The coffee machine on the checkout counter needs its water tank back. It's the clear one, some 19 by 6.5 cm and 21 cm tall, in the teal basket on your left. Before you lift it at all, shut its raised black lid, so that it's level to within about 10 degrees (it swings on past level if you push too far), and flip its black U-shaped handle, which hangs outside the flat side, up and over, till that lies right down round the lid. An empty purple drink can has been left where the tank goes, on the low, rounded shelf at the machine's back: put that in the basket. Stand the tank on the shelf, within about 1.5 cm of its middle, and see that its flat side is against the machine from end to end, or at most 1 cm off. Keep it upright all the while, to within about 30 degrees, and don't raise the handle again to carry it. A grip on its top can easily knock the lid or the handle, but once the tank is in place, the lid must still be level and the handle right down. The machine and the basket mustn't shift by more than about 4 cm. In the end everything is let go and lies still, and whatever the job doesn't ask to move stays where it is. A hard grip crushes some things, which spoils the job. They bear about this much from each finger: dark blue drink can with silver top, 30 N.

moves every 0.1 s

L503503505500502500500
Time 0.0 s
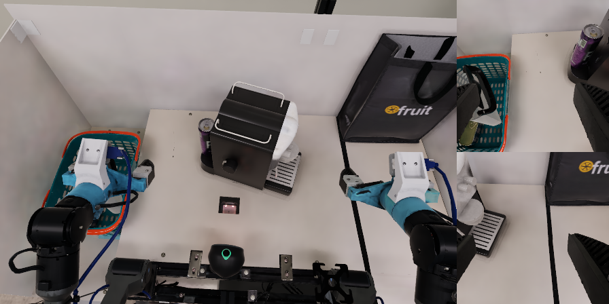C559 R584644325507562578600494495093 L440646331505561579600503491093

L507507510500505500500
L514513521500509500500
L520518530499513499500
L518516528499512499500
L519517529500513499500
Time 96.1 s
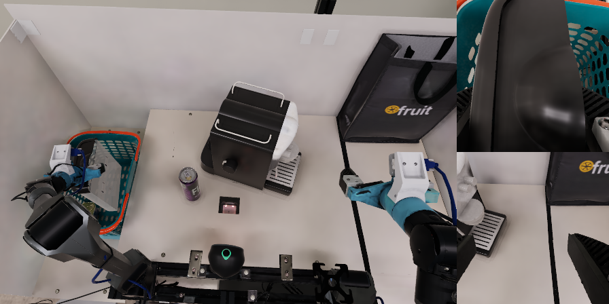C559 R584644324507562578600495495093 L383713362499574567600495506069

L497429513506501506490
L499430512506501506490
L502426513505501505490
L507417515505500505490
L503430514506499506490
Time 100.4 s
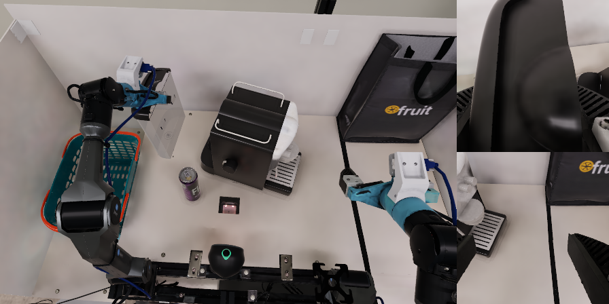C559 R584644324507562578600495495093 L446662394521575563597492478069

L533503514498505499490
L534504509498505499490
L536505506498505498490
L527504503498503499490
L526504498498502499490
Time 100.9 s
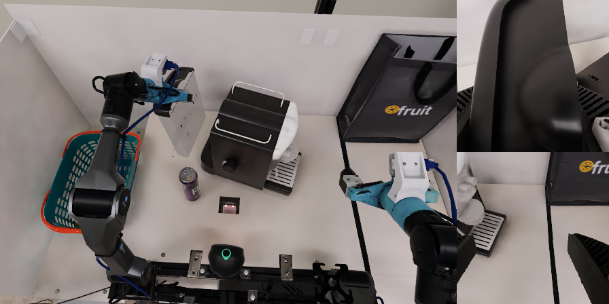C559 R584644324507562578600495495093 L463664398529576558594488469069

L524504495499502499490
L522503494499502499490
L514503496
L511502496500500499490
L509501497
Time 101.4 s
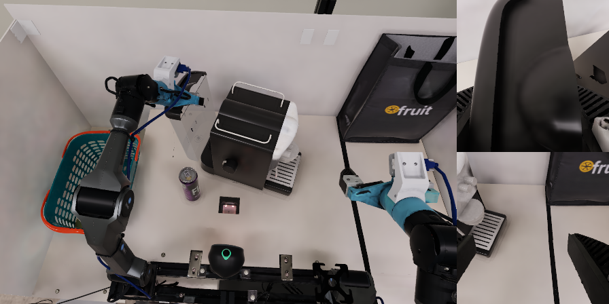C559 R584644324507562578600495495093 L471666396533577555593485465069

L509501497
L509499496501499499490
L508498497
L503497498
L503497498501499500490
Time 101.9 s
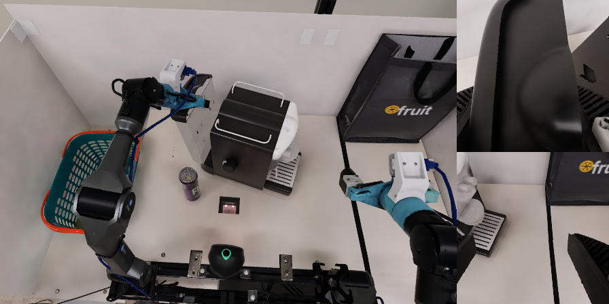C559 R584644324507562578600495495093 L475667394535577554592484464069

L504498498
L504498498501500500490
L503498498
L500498499
L499497499
L499497499
L499497499
L499497499
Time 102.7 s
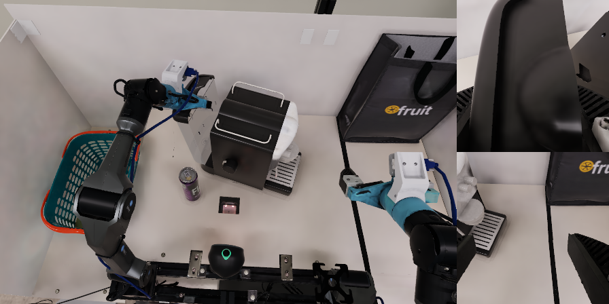C559 R584644324507562578600495495093 L477667394536576554592483464069

L499497499
L499498500
hold
L498500501
L498501501
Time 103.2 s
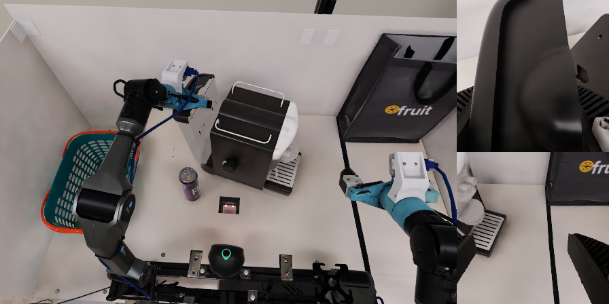C559 R584644324507562578600495495093 L477666393535576555592483464069

L498501500
hold
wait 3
L502501501
L505503502500499499490
L511506503
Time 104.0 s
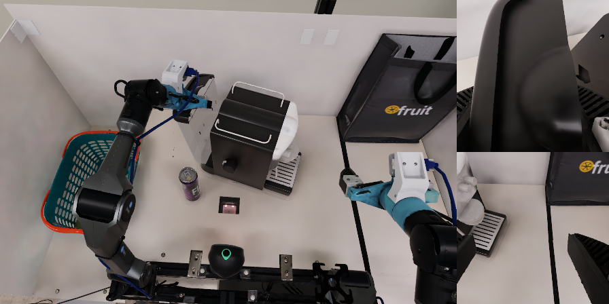C559 R584644324507562578600495495093 L477667394535576555592484465069

L516509504500499498490
L514508503
L511511502
L508513502499499499490
L506512502
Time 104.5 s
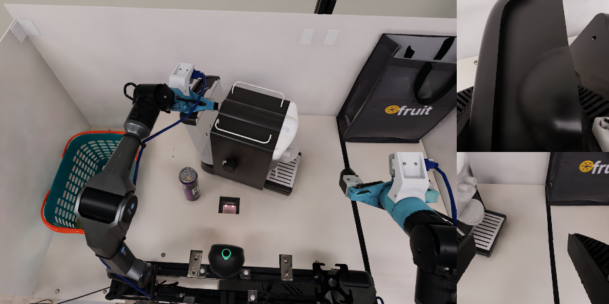C559 R584644324507562578600495495093 L482669394536575556592482465069

L504512502
L504511501498500499490
L504510501
L504510500497500500490
L504511501497500500490
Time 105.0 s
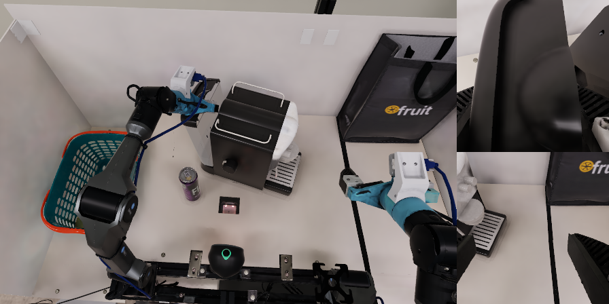C559 R584644324507562578600495495093 L482672394535576555592482466069

L504510500497501500490
L504510500497501500490
L504509500497501500490
L504509500497501500490
L504509500497501500490
L504509500497501500490
L504509500
L503508500
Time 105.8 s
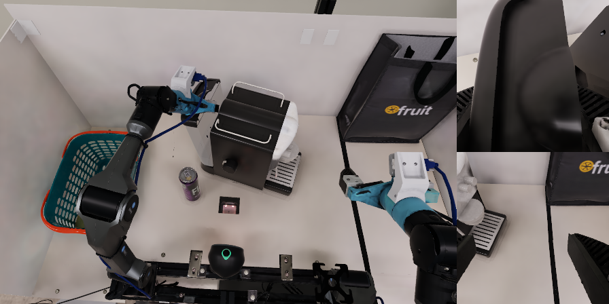C559 R584644324507562578600495495093 L482672394535576555592482466069

L503508499
L502507499
L502507499
L502507499
L502506499
L502506499
L501506499
L501505499
L501505499
L501505499
L501504499
L501504499
L498505498
L496505496498500501490
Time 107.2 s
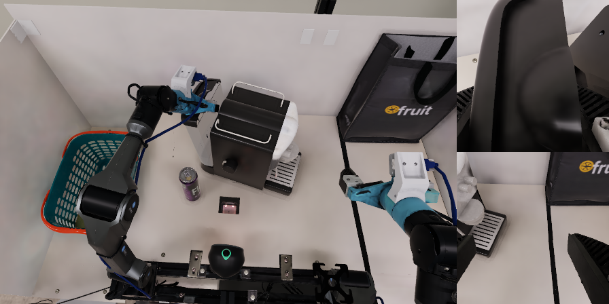C559 R584644324507562578600495495093 L482672394535576555592483465069

L494506494498500503490
L492507493497500503490
L492506492497500504490
L491506492497500505490
L489506493497500506514
L488506493497500507507
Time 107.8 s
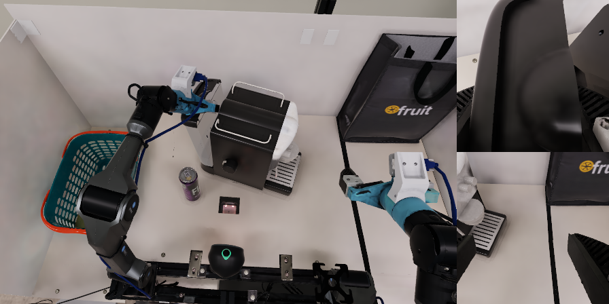C559 R584644324507562578600495495093 L482672394535576555592483465069

L487505494498500508512
L484504495498500510506
L485504494498500509505
L487505493498500507500
L488506493497500506500
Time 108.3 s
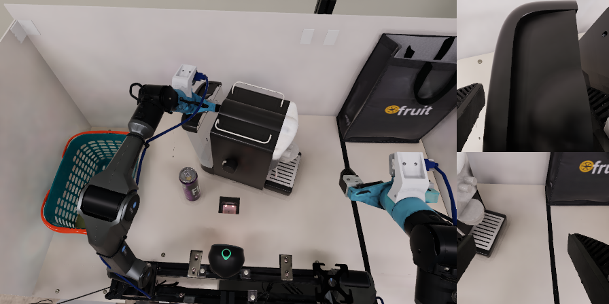C559 R584644324507562578600495495093 L481671395532576556593486466082

L488506493497501506500
L488506492497501506500
L488506492497501506500
L489506493497500506500
L491505494498500505500
L492502497499500503500
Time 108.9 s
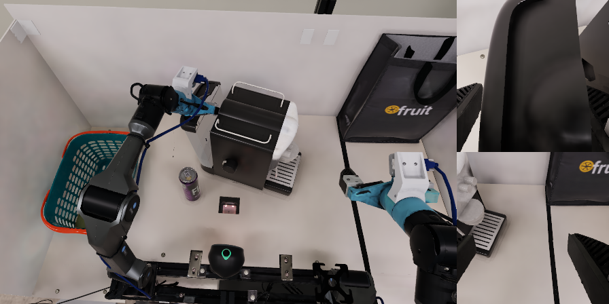C559 R584644324507562578600495495093 L480673393530579554593489465082

L494500499
L497501499
L498500500
L498500501
L498500501
hold
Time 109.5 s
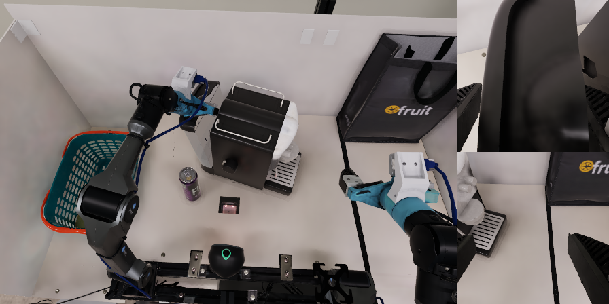C559 R584644324507562578600495495093 L479673393529579554593490465082

hold
hold
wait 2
L499500496
L498500492
L495499485
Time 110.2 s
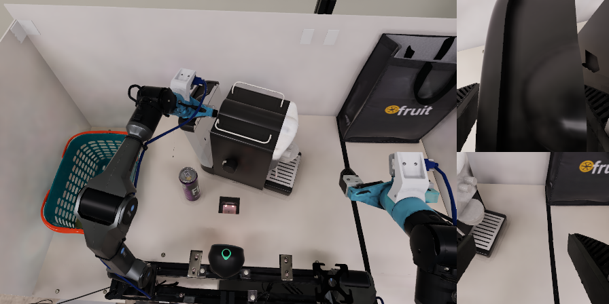C559 R584644324507562578600495495093 L478673390529580553593490465083

L493497480
L491496474
L491496471
L491496468
L491495467
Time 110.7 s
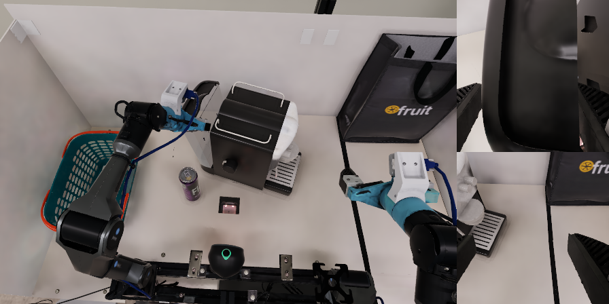C559 R584644324507562578600495495093 L473673378528580553593491465083

L491495466
L492495469
L495496479
L497497483501500498505
L498498484501500498505
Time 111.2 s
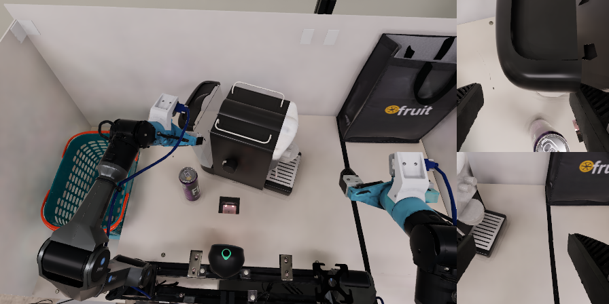C559 R584644324507562578600495495093 L468672368527579554593492465085

L498498484
L499497487
L501497490
L503497493
L503498493499500498506
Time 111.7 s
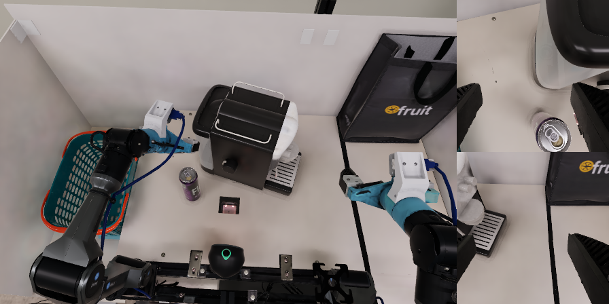C559 R584644324507562578600495495093 L466671363527579555593493465087

L502498492499500498506
L502499491
L501499491
L502499493
L504499496
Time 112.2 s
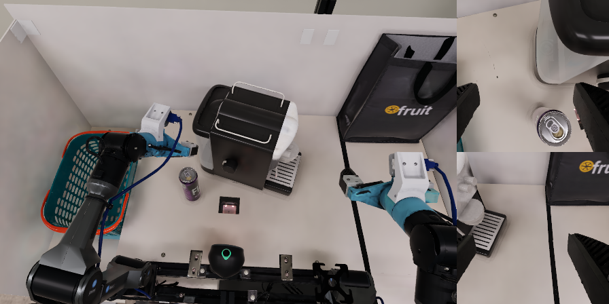C559 R584644324507562578600495495093 L464671360527579555594493465092

L505498498
L506498499
L506499499
L506498499
L505498499
L503499499
L502499500
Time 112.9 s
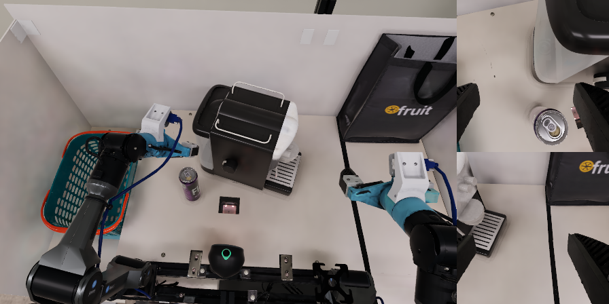C559 R584644324507562578600495495093 L465671359528579555593491465092

hold
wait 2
L503504496500500501500
L505509491499501502500
L509518483498501505500
L509526478497501507500
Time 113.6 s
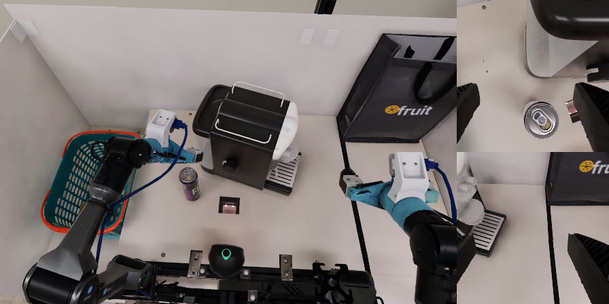C559 R584644324507562578600495495093 L469674354528581552593491463092

L506523482498500507500
L505525483498500507500
L506528483498500507500
L504522488499500506500
L501525493497500505500
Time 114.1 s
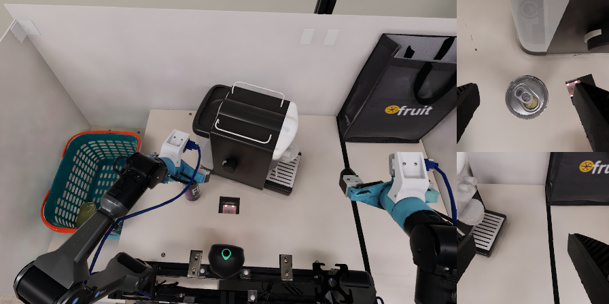C559 R584644324507562578600495495093 L472685345522586547593497462092

L499529496496500505500
L498532499496500504494
L498535501496500504494
L499531505498500503492
L499526507499500502494
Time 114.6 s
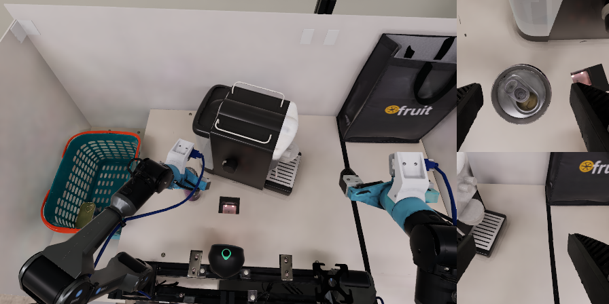C559 R584644324507562578600495495093 L472696344519589542593498462084

L499520507501500502495
L498515506
L498510505
L498506504
L498505503
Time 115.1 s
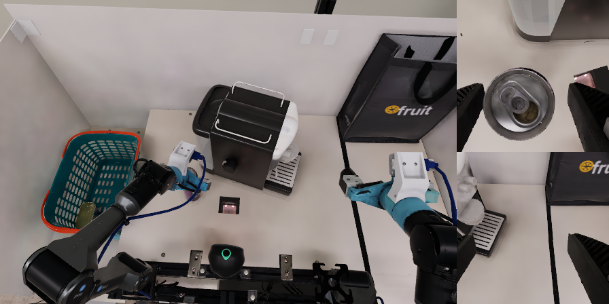C559 R584644324507562578600495495093 L472700345518589542593499463081

L498505503
L498505503500500501494
L497505502500500501494
L497504502500500501488
L498502501500501501488
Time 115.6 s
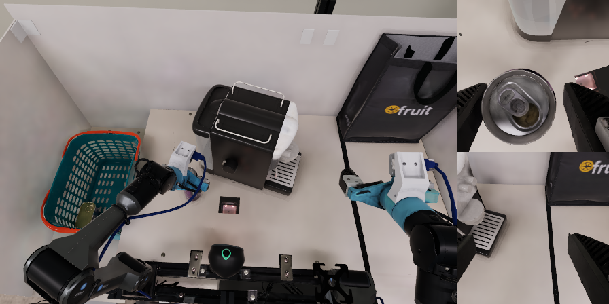C559 R584644324507562578600495495093 L473701345518589542593499463072

L499501501500500501488
L499500501500500501488
L499500501500500500488
L500499500500500500488
L501499500500500500488
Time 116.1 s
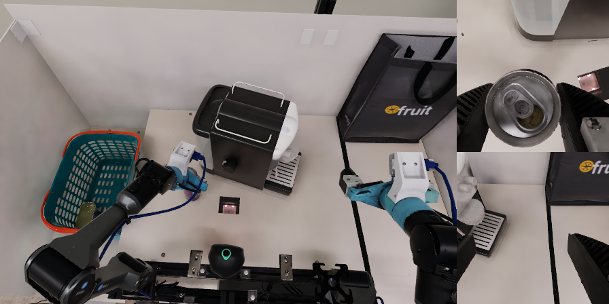C559 R584644324507562578600495495093 L472701346517589542593500462056

L501499500500500499494
L500499500500500500494
L500494499500500500494
L499487498500500500504
L496475497
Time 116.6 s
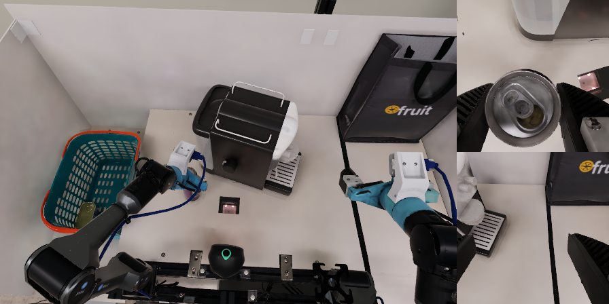C559 R584644324507562578600495495093 L472700346517589542593500462056

L495464496
L495465496
L496471495
L498483496
L500491496
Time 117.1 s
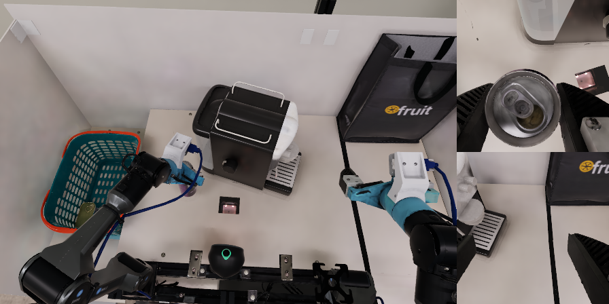C559 R584644324507562578600495495093 L470690345516589542593501462056

L501494497
L501495498
L501495498
L501494498
L501495499
L501497499
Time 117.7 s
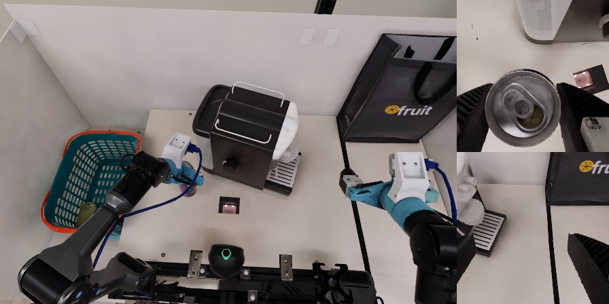C559 R584644324507562578600495495093 L470689345517589542593500462056

hold
hold
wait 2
L494496502501498500500
L488492504501497499500
L474482510503493499500
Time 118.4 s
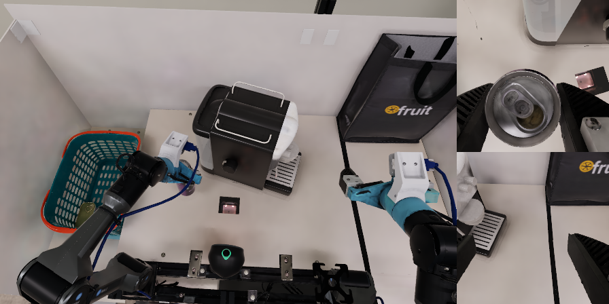C559 R584644324507562578600495495093 L467687346516589543594500465056

L464474514504490499500
L460473514505490499500
L461476512504490500500
L463479511503491500500
L475486507502494500500
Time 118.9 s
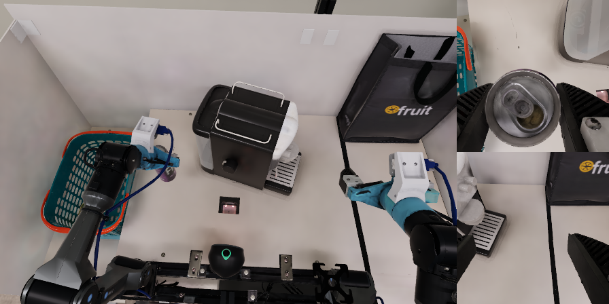C559 R584644324507562578600495495093 L452677352510586551598500480056

L473490508502495500500
L468492509502494500500
L462491510502493500500
L473494508501496500500
L472498508500496500500
